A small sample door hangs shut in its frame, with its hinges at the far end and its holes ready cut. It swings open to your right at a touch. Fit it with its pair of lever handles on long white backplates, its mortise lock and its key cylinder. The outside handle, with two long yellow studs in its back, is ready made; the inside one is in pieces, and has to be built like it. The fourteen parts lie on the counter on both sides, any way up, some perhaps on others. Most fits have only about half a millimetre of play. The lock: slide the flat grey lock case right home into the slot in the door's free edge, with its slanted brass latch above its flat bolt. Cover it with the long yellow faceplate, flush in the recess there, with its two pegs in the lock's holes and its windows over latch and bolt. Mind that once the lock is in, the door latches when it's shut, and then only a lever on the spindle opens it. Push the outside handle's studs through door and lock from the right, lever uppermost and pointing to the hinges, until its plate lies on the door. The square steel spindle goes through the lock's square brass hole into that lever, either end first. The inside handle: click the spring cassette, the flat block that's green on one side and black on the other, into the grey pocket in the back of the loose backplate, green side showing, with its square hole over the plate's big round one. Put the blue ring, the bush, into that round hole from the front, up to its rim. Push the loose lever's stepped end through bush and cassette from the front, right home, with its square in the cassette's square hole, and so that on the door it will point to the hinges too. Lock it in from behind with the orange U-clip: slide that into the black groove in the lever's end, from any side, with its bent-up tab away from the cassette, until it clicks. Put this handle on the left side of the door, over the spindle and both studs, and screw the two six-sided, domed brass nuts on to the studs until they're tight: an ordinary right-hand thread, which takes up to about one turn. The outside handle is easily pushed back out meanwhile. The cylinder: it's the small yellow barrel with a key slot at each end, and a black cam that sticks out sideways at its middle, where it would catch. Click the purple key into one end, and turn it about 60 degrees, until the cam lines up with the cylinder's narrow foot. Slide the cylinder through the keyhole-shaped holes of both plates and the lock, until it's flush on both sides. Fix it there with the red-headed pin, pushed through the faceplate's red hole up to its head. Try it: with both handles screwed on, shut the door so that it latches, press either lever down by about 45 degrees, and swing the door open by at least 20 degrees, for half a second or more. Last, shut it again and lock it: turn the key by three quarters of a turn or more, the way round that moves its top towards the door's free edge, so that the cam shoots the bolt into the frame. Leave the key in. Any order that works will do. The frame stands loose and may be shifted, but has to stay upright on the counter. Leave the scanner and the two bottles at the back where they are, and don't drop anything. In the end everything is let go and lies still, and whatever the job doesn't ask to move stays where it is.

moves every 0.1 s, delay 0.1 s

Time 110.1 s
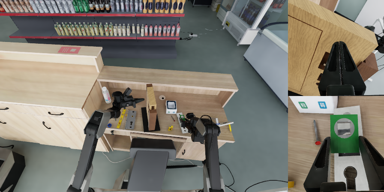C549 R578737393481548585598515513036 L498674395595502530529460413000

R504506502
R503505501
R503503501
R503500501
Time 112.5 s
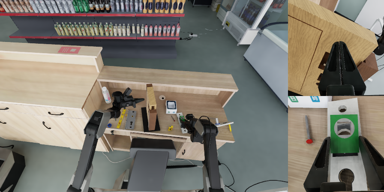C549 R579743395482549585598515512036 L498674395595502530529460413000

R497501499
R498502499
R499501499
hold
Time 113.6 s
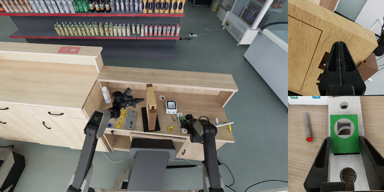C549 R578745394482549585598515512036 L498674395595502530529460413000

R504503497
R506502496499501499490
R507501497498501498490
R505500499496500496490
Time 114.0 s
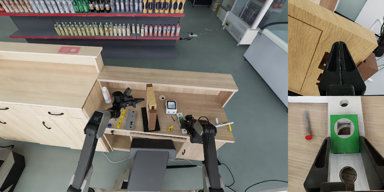C549 R579746394482551584598513513036 L498674395595502530529460413000

R503499500494500494490
R502499501494500493490
R501499501494499493490
R501499502494500494490
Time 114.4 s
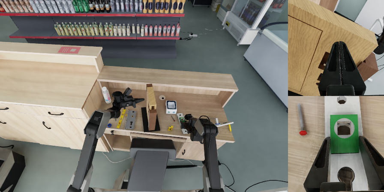C549 R580746393486559580599506513036 L498674395595502530529460413000

R501498502494500494490
R501499501495500494490
R501500500495500495490
R501502499496500497490
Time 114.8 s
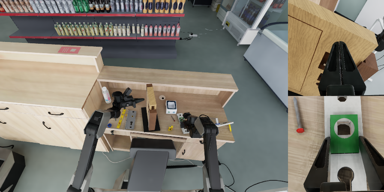C549 R580747394490566575599500513036 L498674395595502530529460413000

R501505497
R501505497
R501507496498501499490
R501508495
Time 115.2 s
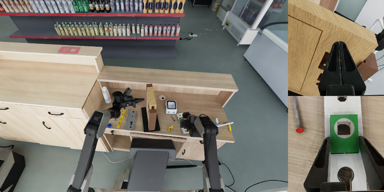C549 R580747394491566574599499513036 L498674395595502530529460413000

R502510494497500499490
R502511493496500500490
R502513492496500500490
R502514491495501500490
R502514491495501500490
R501514491495500500490
R501514491495500500490
R501514491495500500490
R502514491495500500490
R500500500500500500490
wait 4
R501501499498500500490
R501501499498500500514
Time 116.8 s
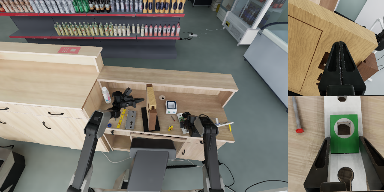C549 R580747394491567574599499513036 L498674395595502530529460413000

R501501499497500500510
R500495499498500500507
R500489498
R500490503
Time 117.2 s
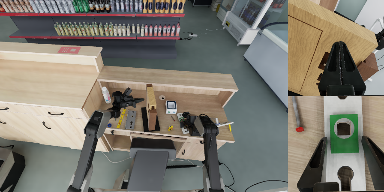C549 R579746393491569572599499513045 L498674395595502530529460413000

R499491508
R499494510
R498496510
R498497510
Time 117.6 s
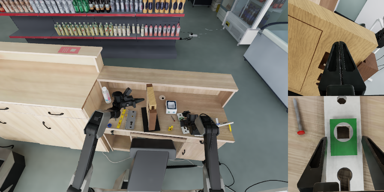C549 R579744396491569572599499513045 L498674395595502530529460413000

R497499510
R498499506
R499499503501500500465
R499499502500500500465
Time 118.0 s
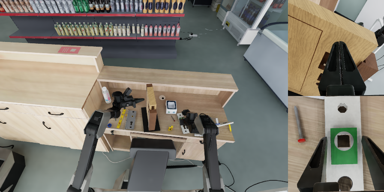C549 R579745397491569572599499513031 L498674395595502530529460413000

R499499501500500500479
R499498502
R499498502
R500498501
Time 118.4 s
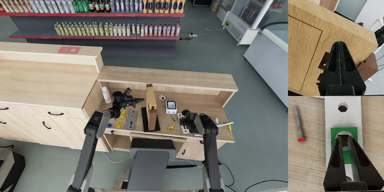C549 R579745398491569572599499513009 L498674395595502530529460413000

R500498501
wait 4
R500501501
R500502502
R501504501
R501506498
R501508496498500500500
R502508495
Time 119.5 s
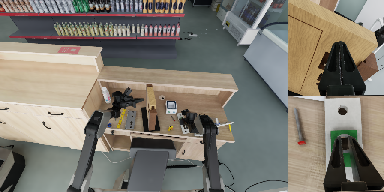C549 R579745398491568573599499513009 L498674395595502530529460413000

R502508495498500500500
R502509494497500500500
R501510494497500500500
R501510493497500500500
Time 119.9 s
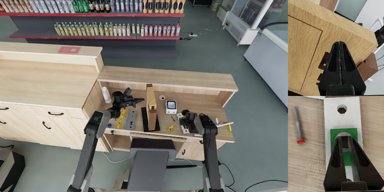C549 R579745398491568572599499513009 L498674395595502530529460413000

R502512492496500500500
R502513492496500500500
R502514491496500500500
R502513491496501499500
R502515491495501499500
R502516490495500500500
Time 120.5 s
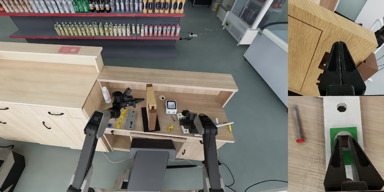C549 R579746398491569572599499513009 L498674395595502530529460413000

R502517489494500500500
R502518489494500500500
R502520488494500500500
R502521487494500500500
R503521487493500500500
R503521487493500500500
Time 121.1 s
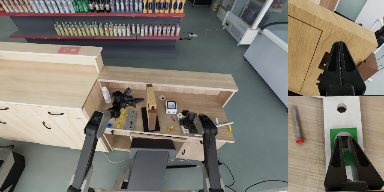C549 R579746398491568572599499513008 L498674395595502530529460413000

R503520487493501499500
R503520486493501499500
R502520486493500500500
R502520486493500500500
R502520487493500500500
R502521486493500500500
R501512489495500500500 L511502501
R499504493497500500500 L521503502498500500500
R499498495498500500500 L524503501
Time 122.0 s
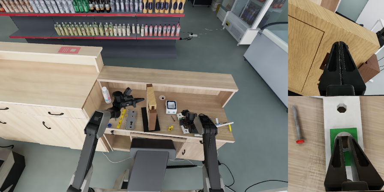C549 R579746398491569572599499513008 L500674397595503532530460414000

R499491498499499500500 L524501498
R500477500 L519499498
R500466501 L517500498
R500471503 L512500498
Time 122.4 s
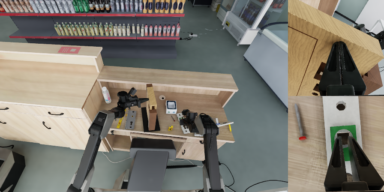C549 R579741397491571570599500513008 L507674396595503531530459414000

R500484502 L514500497
R500497499 L516500498
L519500498
R500501498 L520500498
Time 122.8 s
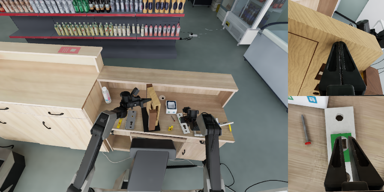C549 R579736398491569572599499513008 L513674395595503531530459414000

R500501498 L519500499
L517500500
L512500500
L510500500
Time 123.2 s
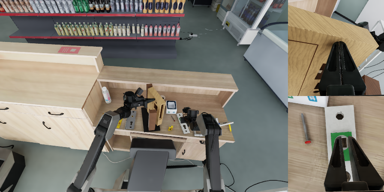C549 R579737397491570571599499513008 L517674396595503531530459414000

L509500500
L510500501
L510500501
L510500501
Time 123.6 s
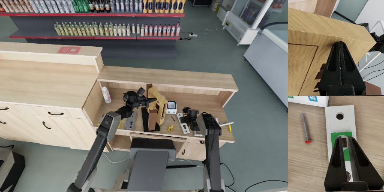C549 R579737397491570571599499513008 L520674396595503531529459414000

L508500500
L505499500
L503499499
L502500499
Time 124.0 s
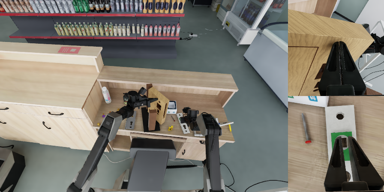C549 R579737397491570571599499513008 L522674396595503531529459414000

L502500499
L502500499
L502500499
hold
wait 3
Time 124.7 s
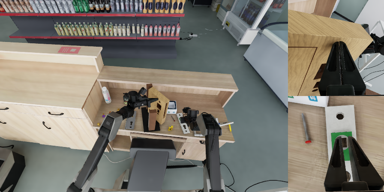C549 R579737397491570571599499513008 L522675396595503531530459414002

hold
L486502495500497500514
L472505490500494501507
L467505489499494503500
L465511498498490505507
L464518506498485507510
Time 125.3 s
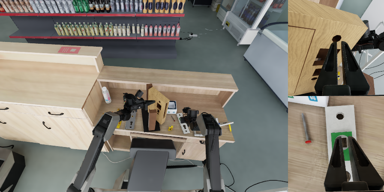C549 R579737397491570571599499513008 L511677393591507542541459418011

L477515504498490505506
L480518499498491505510
L475523498498487507510
L480520497498491506505
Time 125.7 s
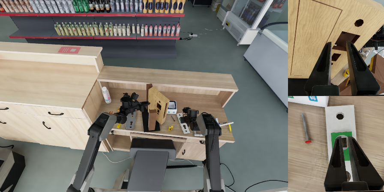C549 R579737397491570571599499513008 L504684394583515554555461426023

L481521495498491507510
L478526495498488508509
L483521493498491506505
L483523493498491506511
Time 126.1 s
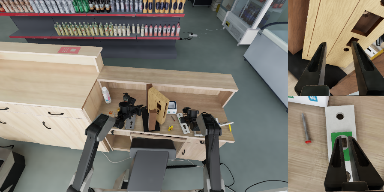C549 R579737397491570571599499513008 L497693392573523564568464436033

L479526493499489508510
L483522493498492507505
L483524493497492507510
L479527494498489508510
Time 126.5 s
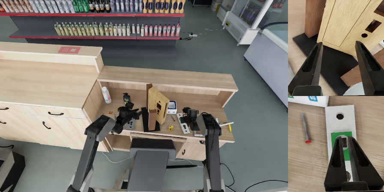C549 R579737397491570571599499513008 L490702391560531574580471447047

L483526492498491507505
L484529491497491507510
L481530492498489508510
L484527492498492508505
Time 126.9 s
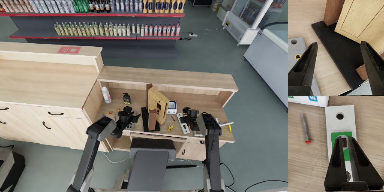C549 R579737397491570571599499513008 L481714389543538582590479463061

L486529491497493508511
L484531491498491509510
L486529491498492508505
L487532490497493509511
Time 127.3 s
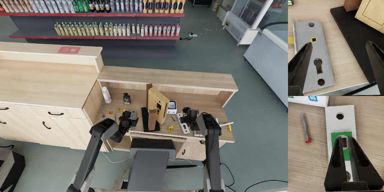C549 R579737397491570571599499513008 L476724386528544585596489475073

L486530492498492509510
L488529492498493508505
L493519494498496505500
L494515495499497504510
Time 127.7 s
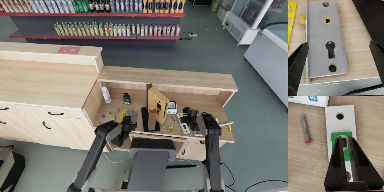C549 R579737397491570571599499513008 L472733384517548586598497483080

L493512497500496504510
L493515496499497505505
L494513496499497504500
L495509498499497503500
